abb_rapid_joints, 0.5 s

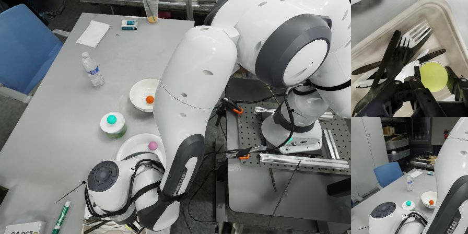R joints 15 45 18 -107 -5 155 -24, 531 373 5, -3 20 -98, -82 55 14, 39. Camera 378 403 776, 5 -51 -86, -100 -9 0
MoveAbsJ [14.7,45.3,18.1,-106.8,-4.6,154.7,-24.4], vmax, fine, tool0;
g_MoveTo 39.0;

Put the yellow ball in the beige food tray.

MoveAbsJ [14.9,46.9,17.8,-105.7,-4.7,155.3,-24.9], vmax, fine, tool0;
g_MoveTo 0.2;
